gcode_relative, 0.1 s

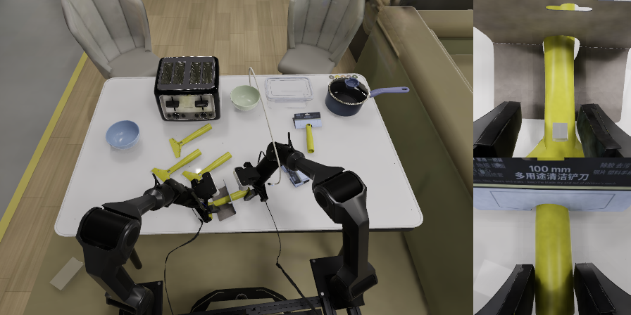R 321 -32 33, -18 46 -87, 95 32 -3, 27. L 291 82 30, 17 -52 -83, -95 -30 -1, 39. Camera -86 27 906, 54 -4 -84, -6 -100 0

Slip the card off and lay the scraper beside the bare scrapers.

T1 G91 G1 X0.0 Y0.0 Z0.0 A0.0 B0.0 C0.0 S0.0
T2 G91 G1 X-0.8 Y-1.2 Z-0.5 A-0.1 B0.4 C-0.1 S39.7
